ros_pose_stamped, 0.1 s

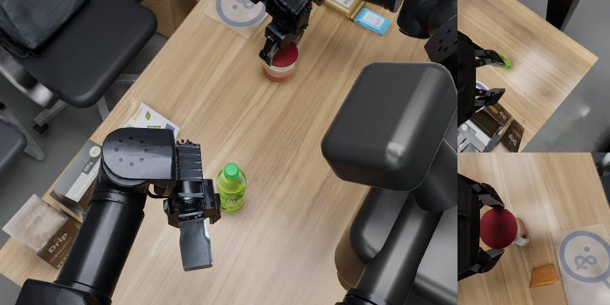R 401 -419 79, 1 1 -100, -28 -96 -1, 90. L 310 110 268, 0 0 -100, 78 62 0, 52. Camera 103 331 1204, 22 -36 -91, -86 -52 0
right_pose: {position: {x: 0.4014, y: -0.4193, z: 0.0792}, orientation: {x: -0.990, y: 0.144, z: -0.005, w: 0.004}}
right_gripper: {position: 0.0901}
left_pose: {position: {x: 0.3097, y: 0.1105, z: 0.2675}, orientation: {x: 0.435, y: 0.901, z: 0.000, w: 0.002}}
left_gripper: {position: 0.0520}

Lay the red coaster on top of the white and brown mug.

right_pose: {position: {x: 0.4007, y: -0.4236, z: 0.0793}, orientation: {x: -0.990, y: 0.143, z: -0.002, w: -0.001}}
right_gripper: {position: 0.1013}
left_pose: {position: {x: 0.3095, y: 0.1104, z: 0.2673}, orientation: {x: 0.434, y: 0.901, z: 0.000, w: 0.001}}
left_gripper: {position: 0.0516}
